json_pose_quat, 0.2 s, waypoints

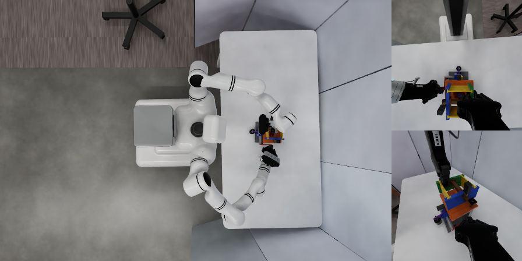R 413 -93 103, 36 61 -71, 86 -51 0, 0. L 393 28 184, -1 1 -100, 6 100 0, 10. Camera -17 -50 2007, 0 3 -100, 100 -2 0
{"right": {"position": [0.413, -0.093, 0.103], "rotation": [0.189, -0.803, -0.457, -0.334], "gripper": 0.000}, "left": {"position": [0.393, 0.028, 0.184], "rotation": [0.003, -0.029, -1.000, -0.002], "gripper": 0.010}}

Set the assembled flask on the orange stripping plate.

{"right": {"rotation": [0.188, -0.803, -0.456, -0.334]}, "left": {"position": [0.394, 0.029, 0.183], "rotation": [0.003, -0.028, -1.000, 0.010], "gripper": 0.000}}
